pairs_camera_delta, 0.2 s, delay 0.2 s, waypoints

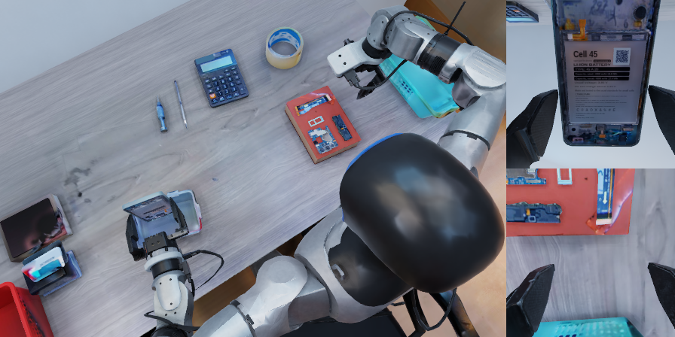R 219 -198 792, -19 38 90, -41 -87 28, 82. L -192 80 660, -36 -79 50, -93 35 -11, 74. Camera 791, 0 -30 -95

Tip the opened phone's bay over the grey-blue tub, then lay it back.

R: position x=+0 y=+0 z=+0 rotation rx=+0.1 ry=-0.2 rz=-0.4 grip=+1 | L: position x=+11 y=+10 z=-5 rotation rx=+8.1 ry=-1.2 rz=+5.7 grip=-19
